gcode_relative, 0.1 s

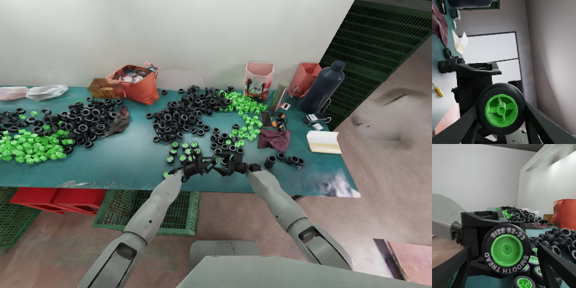R 520 58 165, 14 95 28, 98 -16 7, 74. L 517 72 170, 29 -92 24, -14 21 97, 50. Base. Head 0 56. Camera 162 60 867, 55 0 -83, 0 -100 0

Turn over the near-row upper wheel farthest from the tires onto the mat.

T1 G91 G1 X2.6 Y0.7 Z3.8 A0.4 B-0.2 C-0.1 S34.1
T2 G91 G1 X2.4 Y4.5 Z-0.5 A0.8 B-0.4 C0.3 S7.3
